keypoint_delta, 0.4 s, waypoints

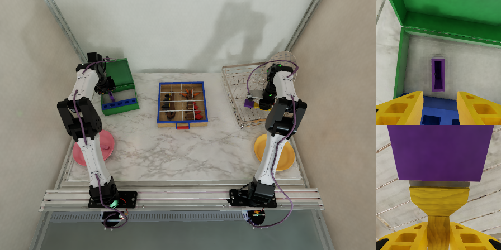R 421 774 573, 8 100 -2, 28 0 96, 17. L -414 740 647, -15 92 37, 91 -2 42, 30. Camera 854, 2 86 51, 100 -2 0

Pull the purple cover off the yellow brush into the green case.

R482417469499501550489496516 L554458443611471495575502541
